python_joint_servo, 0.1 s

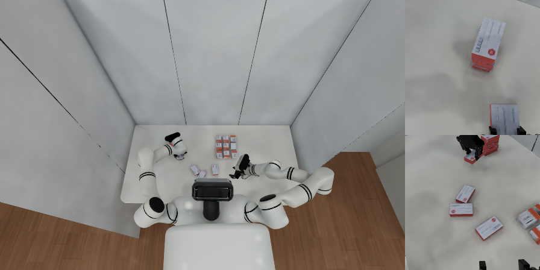R joints 29 55 -142 -118 -107 -33 173, 290 -149 158, 26 48 -84, 88 -47 0, 49. L joints -67 -90 152 61 112 62 -259, 447 191 73, 24 10 -97, 38 -92 0, 30. Camera -159 16 1396, 50 2 -87, -1 -100 -2
right.servo_j([0.514, 0.959, -2.479, -2.057, -1.875, -0.581, 3.023])
right.gripper.move(0.049)
left.servo_j([-1.166, -1.576, 2.646, 1.057, 1.951, 1.076, -4.512])
left.gripper.move(0.030)

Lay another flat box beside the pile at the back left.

right.gripper.move(0.050)
left.servo_j([-1.124, -1.540, 2.634, 0.989, 1.906, 1.020, -4.322])
left.gripper.move(0.019)
